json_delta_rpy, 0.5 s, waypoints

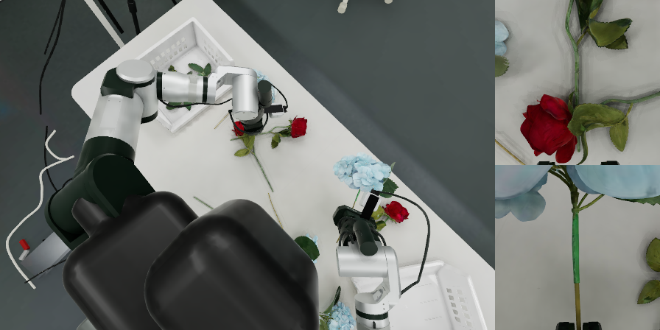R 385 -193 213, 47 18 -87, 37 -93 1, 3. L 384 234 157, 9 -7 -99, -55 -83 1, 24. Camera 153 20 1056, 13 13 -98, 72 -69 0

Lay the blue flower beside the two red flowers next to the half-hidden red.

{"right": {"position": {"x": 3.0, "y": -38.2, "z": -7.9}, "rotation": {"roll": 0.3, "pitch": -0.1, "yaw": -16.0}, "grip": 0.00}, "left": {"rotation": {"roll": 0.0, "pitch": 0.0, "yaw": 0.1}, "grip": 0.27}}
